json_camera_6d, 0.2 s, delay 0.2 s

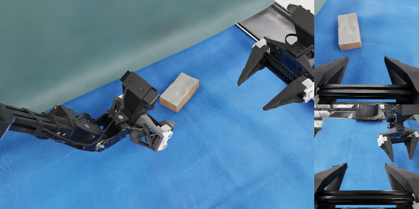R 194 -24 710, -79 61 -7, -56 -66 50, 69. L 11 26 834, 62 -16 77, 70 56 -44, 65. Camera 741, 0 -62 -78
{"right": {"position": [0.194, -0.024, 0.710], "rotation": [-0.263, -0.432, -0.862, -0.560, -0.659, 0.502], "gripper": 0.069}, "left": {"position": [0.011, 0.026, 0.834], "rotation": [0.362, -0.812, -0.458, 0.699, 0.561, -0.443], "gripper": 0.065}}

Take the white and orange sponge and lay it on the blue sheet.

{"right": {"position": [0.193, -0.026, 0.708], "rotation": [-0.259, -0.438, -0.861, -0.558, -0.659, 0.504], "gripper": 0.069}, "left": {"position": [-0.006, 0.010, 0.844], "rotation": [0.301, -0.852, -0.429, 0.793, 0.473, -0.384], "gripper": 0.069}}
